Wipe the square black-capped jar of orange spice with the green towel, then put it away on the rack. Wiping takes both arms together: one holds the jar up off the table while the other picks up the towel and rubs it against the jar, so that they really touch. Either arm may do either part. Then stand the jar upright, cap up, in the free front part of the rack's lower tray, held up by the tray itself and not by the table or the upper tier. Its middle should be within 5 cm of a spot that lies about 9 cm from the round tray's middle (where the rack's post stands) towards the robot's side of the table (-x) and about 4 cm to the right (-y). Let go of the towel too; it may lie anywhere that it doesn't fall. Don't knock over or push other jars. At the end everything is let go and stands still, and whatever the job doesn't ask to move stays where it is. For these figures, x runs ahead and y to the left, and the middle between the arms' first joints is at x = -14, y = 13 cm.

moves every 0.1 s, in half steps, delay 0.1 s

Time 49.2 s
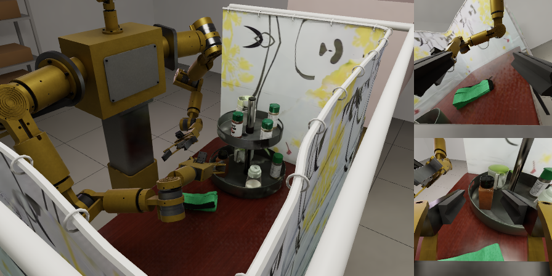C530 R506667493533542585593501464061e413653420 L467669506475483405418556512090e487654657

hold
hold
hold
hold
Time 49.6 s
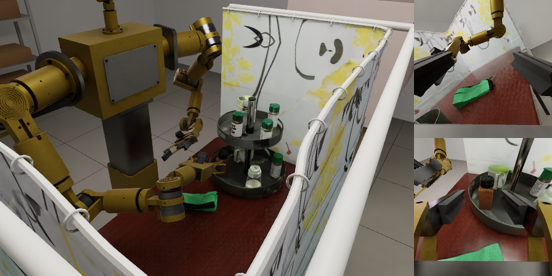C530 R506667493533542585593501464061e413653420 L467669506475483405418556512090e487654657

done
